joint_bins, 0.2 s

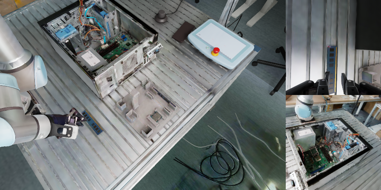R joints -22 -104 151 -122 -59 -26, 175 -285 64, 55 2 -84, 84 1 55, 26. Camera 192 -630 763, 31 34 -89, 74 -68 0

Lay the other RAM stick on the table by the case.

128 128 128 128 128 128 74
